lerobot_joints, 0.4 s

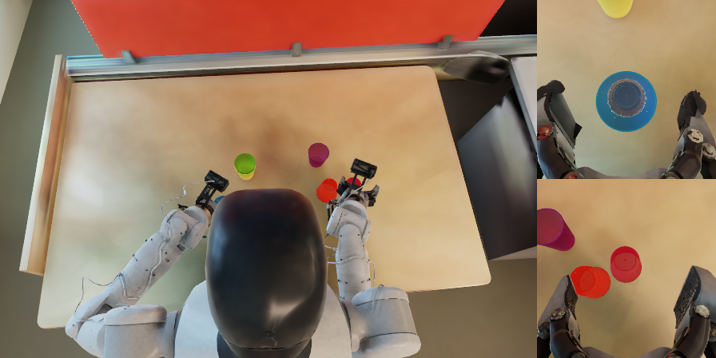R joints -95 -85 88 -130 -102 28 68, 408 -322 191, 70 -35 -62, -44 -90 0, 102. L joints 75 -53 -53 -116 57 10 -53, 403 111 119, 55 -38 -75, -56 -83 1, 101. Camera 6 -10 1323, 36 -2 -93, -6 -100 0
{"right_j1.pos": -94.8, "right_j2.pos": -85.4, "right_j3.pos": 88.3, "right_j4.pos": -130.2, "right_j5.pos": -101.8, "right_j6.pos": 27.6, "right_j7.pos": 68.3, "right_grip.pos": 84, "left_j1.pos": 75.2, "left_j2.pos": -53.0, "left_j3.pos": -53.2, "left_j4.pos": -115.7, "left_j5.pos": 56.6, "left_j6.pos": 9.5, "left_j7.pos": -52.7, "left_grip.pos": 84}

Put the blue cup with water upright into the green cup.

{"right_j1.pos": -94.8, "right_j2.pos": -85.4, "right_j3.pos": 88.3, "right_j4.pos": -130.2, "right_j5.pos": -101.8, "right_j6.pos": 27.6, "right_j7.pos": 68.3, "right_grip.pos": 85, "left_j1.pos": 78.6, "left_j2.pos": -51.0, "left_j3.pos": -54.2, "left_j4.pos": -118.3, "left_j5.pos": 56.9, "left_j6.pos": 11.2, "left_j7.pos": -51.4, "left_grip.pos": 85}
